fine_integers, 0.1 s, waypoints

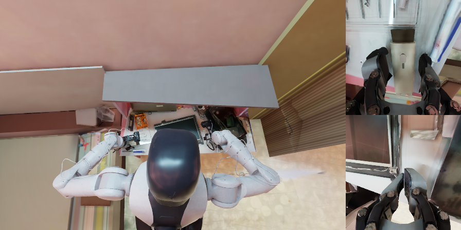R 331 -248 48, 19 25 -95, 34 -92 -18, 0. L 256 304 26, 11 -32 -94, -95 -30 0, 49. Camera 50 -12 1342, 33 2 -95, 5 -100 0
33091,-24805,4840,-28622,-4676,-3361,0,25647,30420,2634,23498,-17174,4147,4894

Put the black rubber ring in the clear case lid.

33105,-24741,4905,-28602,-4705,-3391,0,26928,29863,6720,23465,-17151,4145,1600
